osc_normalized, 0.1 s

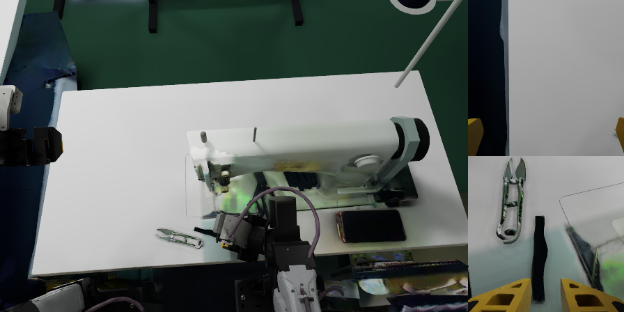R 143 -98 47, 33 70 -63, 94 -32 12, 19. L 276 259 309, 48 0 -88, -2 -100 0, 94. Camera -29 -103 885, 41 -3 -91, -7 -100 0

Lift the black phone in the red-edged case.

[0.026, -0.041, 0.015, -0.002, 0.047, -0.098, 0.60, 0.000, 0.000, 0.000, 0.000, 0.000, 0.000, -1.00]
